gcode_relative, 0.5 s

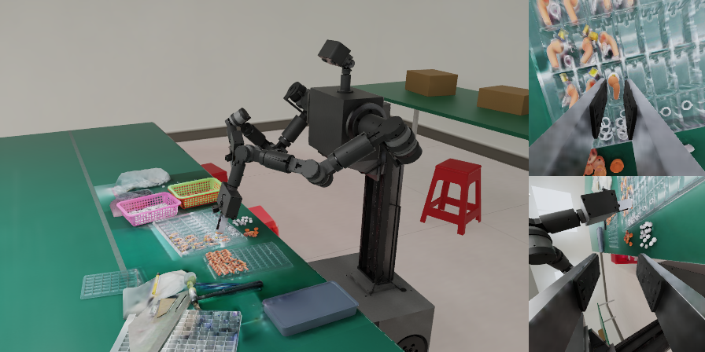R 397 -136 175, 12 90 -43, -4 -43 -90, 38. L 548 86 31, 30 -2 -96, -6 -100 0, 16. Camera 952 1679 837, -32 -88 -34, -94 34 0

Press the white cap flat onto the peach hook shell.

T1 G91 G1 X0.0 Y0.0 Z0.0 A0.0 B0.0 C0.0 S38.4
T2 G91 G1 X-14.2 Y1.5 Z55.5 A0.4 B0.0 C-0.2 S39.5
